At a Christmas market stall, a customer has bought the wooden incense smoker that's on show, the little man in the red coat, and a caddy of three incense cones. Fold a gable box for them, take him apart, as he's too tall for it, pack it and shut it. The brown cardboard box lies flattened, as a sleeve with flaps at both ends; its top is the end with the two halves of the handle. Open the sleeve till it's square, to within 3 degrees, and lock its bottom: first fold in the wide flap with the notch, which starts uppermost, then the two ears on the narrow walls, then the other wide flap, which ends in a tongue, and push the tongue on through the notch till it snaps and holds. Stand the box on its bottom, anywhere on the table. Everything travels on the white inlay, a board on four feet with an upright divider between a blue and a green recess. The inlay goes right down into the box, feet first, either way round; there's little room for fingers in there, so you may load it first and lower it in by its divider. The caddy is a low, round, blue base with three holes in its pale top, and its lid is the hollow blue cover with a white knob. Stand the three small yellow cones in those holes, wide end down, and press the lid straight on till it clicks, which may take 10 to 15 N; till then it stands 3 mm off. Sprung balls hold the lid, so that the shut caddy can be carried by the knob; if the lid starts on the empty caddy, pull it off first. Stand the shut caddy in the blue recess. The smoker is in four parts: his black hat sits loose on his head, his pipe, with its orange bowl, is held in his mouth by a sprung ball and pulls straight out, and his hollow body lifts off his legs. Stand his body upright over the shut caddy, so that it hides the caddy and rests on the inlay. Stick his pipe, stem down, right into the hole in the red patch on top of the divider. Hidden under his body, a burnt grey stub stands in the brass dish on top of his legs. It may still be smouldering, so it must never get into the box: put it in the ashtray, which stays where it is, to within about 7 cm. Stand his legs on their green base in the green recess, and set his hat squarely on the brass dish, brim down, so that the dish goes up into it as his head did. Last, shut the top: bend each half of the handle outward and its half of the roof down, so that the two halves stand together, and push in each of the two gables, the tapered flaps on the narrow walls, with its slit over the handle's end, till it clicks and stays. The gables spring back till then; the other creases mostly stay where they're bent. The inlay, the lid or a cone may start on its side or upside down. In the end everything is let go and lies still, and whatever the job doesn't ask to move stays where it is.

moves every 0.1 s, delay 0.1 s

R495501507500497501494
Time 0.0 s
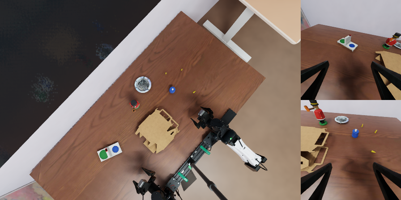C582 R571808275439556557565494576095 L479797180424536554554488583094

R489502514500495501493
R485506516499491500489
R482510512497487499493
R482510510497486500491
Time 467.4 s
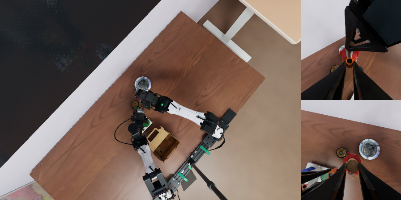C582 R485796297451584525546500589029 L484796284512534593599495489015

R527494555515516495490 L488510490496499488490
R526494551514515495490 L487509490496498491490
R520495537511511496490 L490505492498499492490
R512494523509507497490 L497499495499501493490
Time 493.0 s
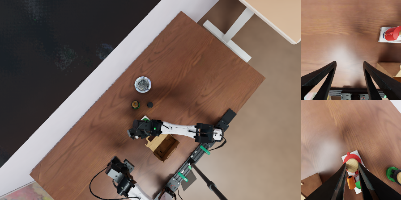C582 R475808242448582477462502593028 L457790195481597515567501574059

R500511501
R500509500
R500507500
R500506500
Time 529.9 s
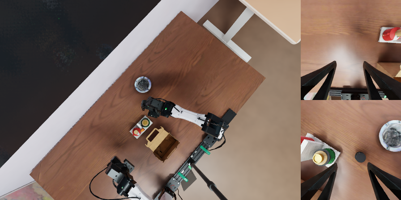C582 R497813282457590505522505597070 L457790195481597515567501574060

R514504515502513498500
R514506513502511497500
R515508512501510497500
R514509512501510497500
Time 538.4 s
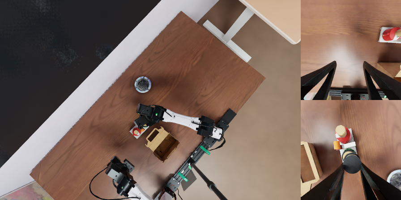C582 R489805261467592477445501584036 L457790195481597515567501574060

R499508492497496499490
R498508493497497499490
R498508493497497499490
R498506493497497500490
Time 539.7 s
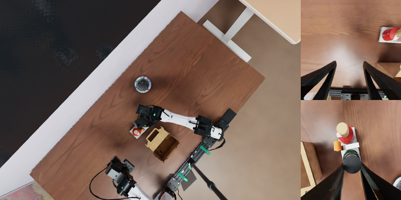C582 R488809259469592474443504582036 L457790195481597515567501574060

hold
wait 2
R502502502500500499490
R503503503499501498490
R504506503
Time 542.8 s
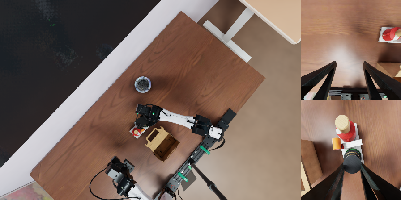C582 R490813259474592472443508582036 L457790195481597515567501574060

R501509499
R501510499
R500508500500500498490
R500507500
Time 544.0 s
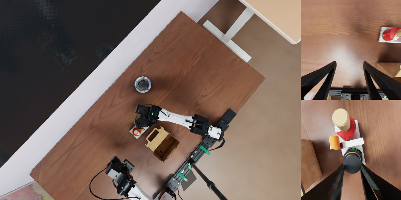C582 R490816259476593471444511582036 L457790195481597515567501574060

hold
R500501501
R500500501
R500500501500500500515
R500500501500500500515
R500499501500500500510
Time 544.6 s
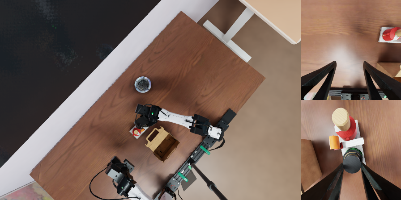C582 R490816259476593471444511582045 L457790195481597515567501574060

R499495501
R499493501
R499493502
R499487502501500503500
R499481501501500504500
R498472501502500506500
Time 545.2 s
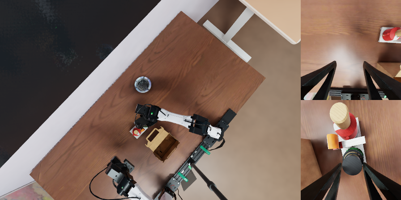C582 R491817259477593471444512582050 L457790195481597515567501574060

R498464501502500508500
R501459501502499509500 L502501505
R505459501501499509500 L504502511499500499500
R514457499498498509489 L508503522498500498496
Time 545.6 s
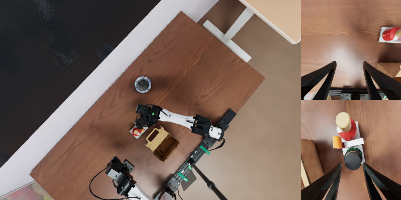C582 R491812259474592472443509582050 L457790195481597515567501574060

R523456497496496508489 L511505532498500498500
R523459495495496508495 L509504532498499498500
R527462493494494510486 L510503533497498498495
R534468490493493511486 L510503536497498498495
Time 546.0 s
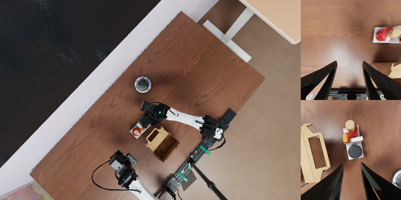C582 R497801260469590470442507581036 L461792204485598514569501572055

R539470489492492512493 L512504541497498498500
R539475489491492513485 L512505541497498498495
R539480488491491515485 L512505540497497498495
R541486487491491515493 L512505540497498499500
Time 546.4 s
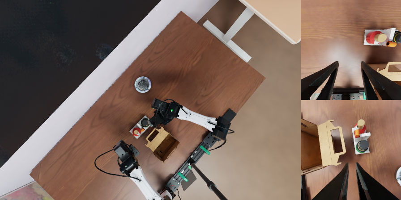C582 R510795258464585462438509578015 L466793217488599511571500571049

R528489489493492512500 L508504528497497499500
R528491489493492513489 L508504527497497499495
R532495488492491513489 L508504530497498499495
R541497488491491514500 L511505539497499499500
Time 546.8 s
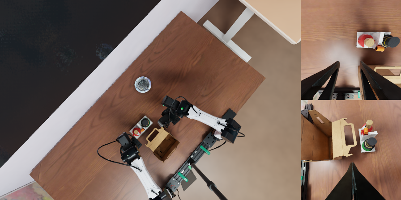C582 R521795257459578453433509574000 L470794227491599509571501571044

R528493489494492513500 L510506529
R522493488495492513500 L510507529498499499500
R520495488495493512500 L510505531497498499500
R520497490494494510500 L511506534
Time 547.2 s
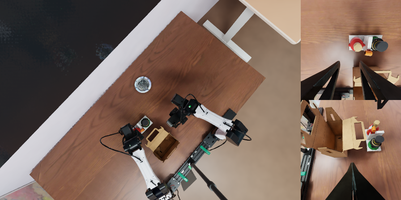C582 R531795255455571447428507570000 L473795237493600506571501570043

R512495492496495509500 L512508532497499499500
R505493493498496508500 L510508526497499499500
R503493493498498506500 L507506523
R503494494498499504500 L506506519
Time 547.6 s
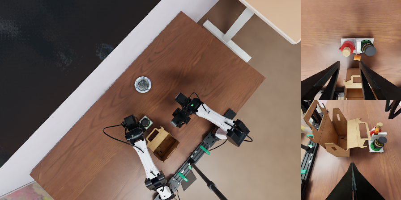C582 R534796255453567443426505567000 L476796247495600504572501570043

R503494494498499503500 L506505515
R502494495499499503500 L505508512498499500500
R502495496 L504511509
R501497497 L504513508
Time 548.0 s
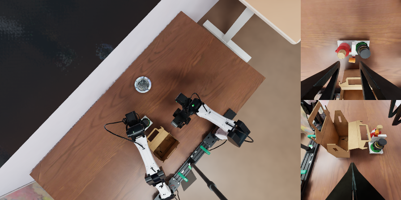C582 R534795254452566442425503566000 L478797251495600504571501570043

R501500498 L504513508
L505512509498500500500
L504511509
L503509506
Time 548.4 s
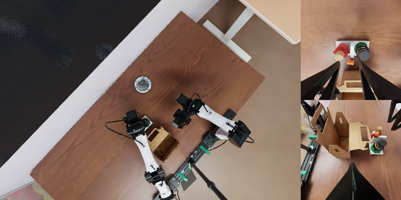C582 R535794253452565442425503566000 L478799253495600503571501570043

L503507504
L502505504
L503505504
L503506503
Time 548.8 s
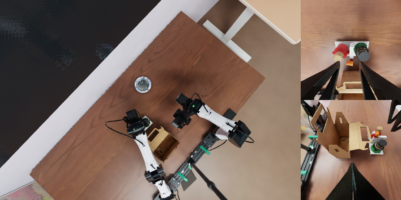C582 R535794253452565442425503566000 L478800253495600503571501570043

L503506502
L501504501
L499502500
hold
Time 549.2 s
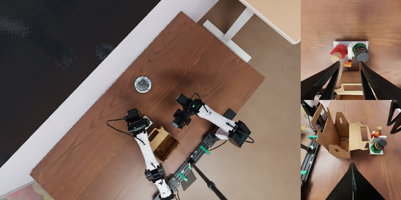C582 R535794253451565442425503566000 L479801254496600502571502570043

hold
hold
hold
L500506500501500500488
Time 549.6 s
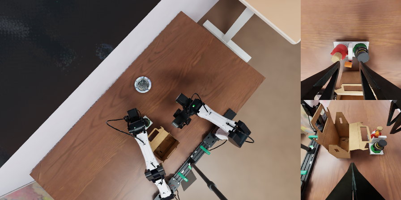C582 R535794253451565442425503566000 L479801254495600502571502570043

L500514500501500500488
L501521497500500499485
L503518494499500499491
L503508495500500499495
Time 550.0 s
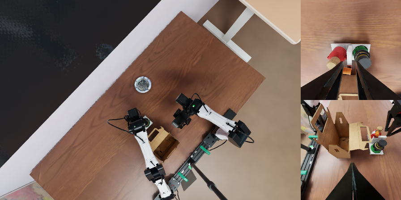C582 R535794253451565442425503566000 L479808255495600501571502570025

L502503496
L501503498
L502504497
L502501497
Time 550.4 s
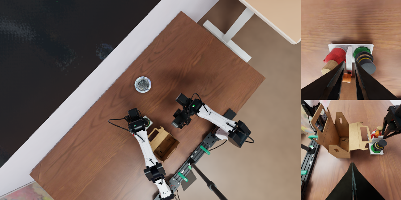C582 R535794253452565442425503566000 L479813254496600500571503570023

L502499497
L501499498
L502501497
L502501497
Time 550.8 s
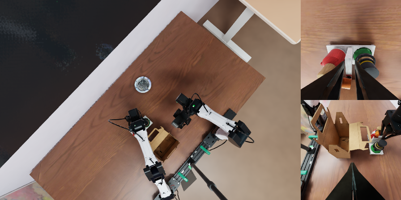C582 R535794253452565442425503566000 L479816254496600500571503570023

L502498497
L501494498
L501492498503500500478
L501492498503500500478
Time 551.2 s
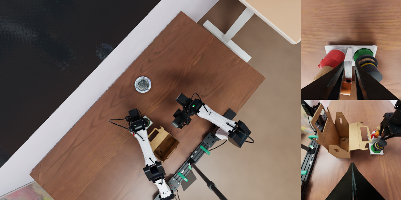C582 R535794253452565442425503566000 L479817254496600500571503570018

L502492498502500500489
L502492498502500500488
L502492498502500500488
L501493498
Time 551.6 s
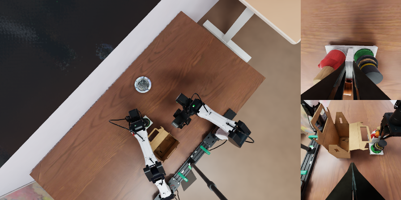C582 R535794253452565442425503566000 L479817254495600501571503570013

L501493500
L500493502
L500493502
L499493502
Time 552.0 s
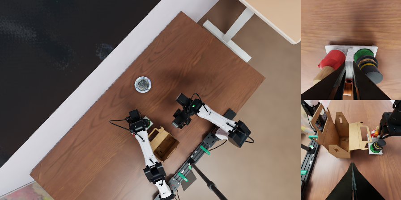C582 R535794253452565442425503566000 L479817253496600500571503570013

L499493502
L499496502
L499498502
hold
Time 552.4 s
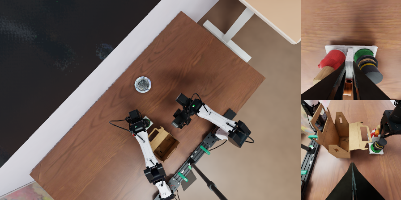C582 R535794253452565442425503566000 L479816253495600502571502570013

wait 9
L500497501
L500494501
L500483501500501500490
L500473499499502500490
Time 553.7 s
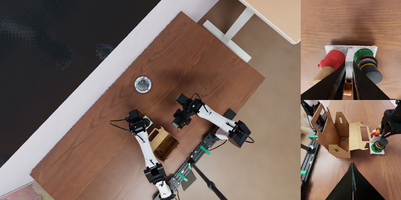C582 R535794253452565442425503566000 L479814254495600503571502570013

L501466499501502500490
L504466498502502501490
L507465495502501501490
L509458494504500502490
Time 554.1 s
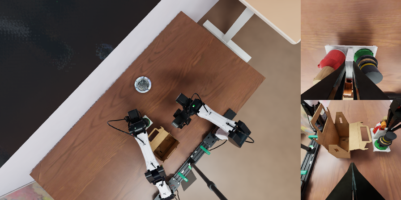C582 R535794253452565442425503566000 L479804253495600503572502570013

L510453496507499503490
L511452496508498503490
L512456494508496502490
L512460493507495502490
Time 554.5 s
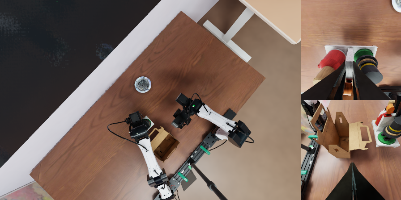C582 R535794253452565442425503566000 L482790251492599509572499569013

L517472490504495500490
L522481488501496499490
L528492484497497498490
L532503479493497497490
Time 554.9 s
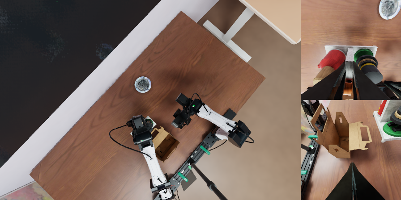C582 R535794253452565442425503566000 L486779249490598515570496571013

L530510478491497496490
L525511480492497497490
L520510482492497498490
L514508486494497498490
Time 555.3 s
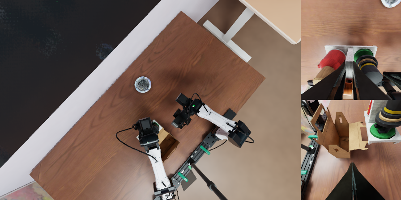C582 R535794253452565442425503566000 L495779244493599510570497571013

L512508488494497499490
L511509487494497499490
L512509487494498499490
L512508487494498499490
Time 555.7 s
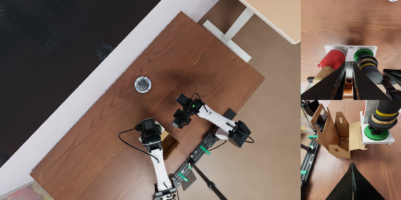C582 R535794253452565442425503566000 L498780242494600508570498572013

L511508487494498499490
L511508487494498499490
L510509487494498499490
L508508489494498499490
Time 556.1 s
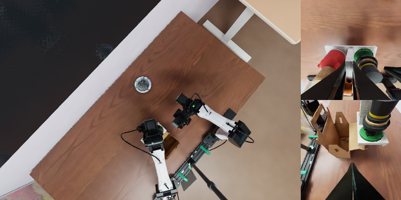C582 R535794253452565442425503566000 L500780241495600506570499572013

L506508490495498500490
L504507492495498500490
L503507493496498500490
L503507493496499500490
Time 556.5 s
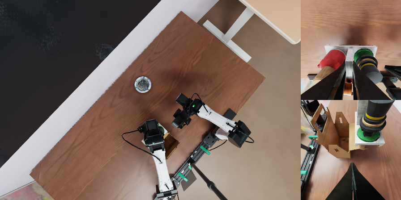C582 R535794253452565442425503566000 L501781240495600505570500572013

L503507493496499500490
L502506494496499500490
L501503496
L500502498
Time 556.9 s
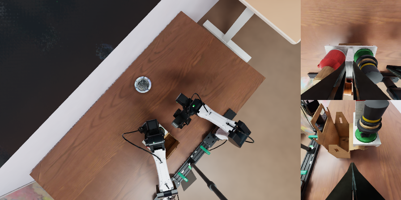C582 R535794253452565442425503566000 L502782239496600503569501572013

L499502499
L499502499
L499502499
hold
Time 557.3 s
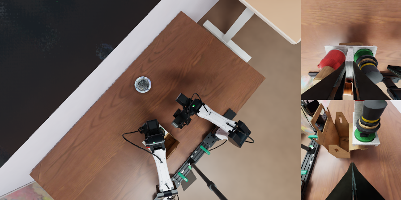C582 R535794253452565442425503566000 L502782238495600502569502573013

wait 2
L503502497
L506503494500499500490
L509502492
L510497493503498500490
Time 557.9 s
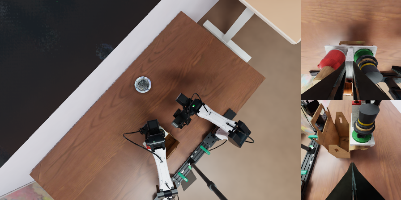C582 R535794253452565442425503566000 L503784236496600499569504573013

L511494492504498501490
L513495492503499501490
L515496490
L516497490
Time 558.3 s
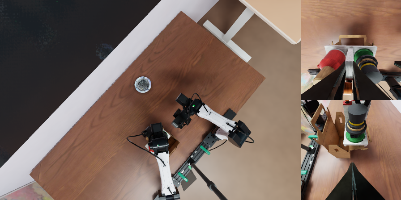C582 R535794253452565442425503566000 L507784232495600499568504573013

L516497489
L516498489503498500490
L515498490503498500490
L513499492
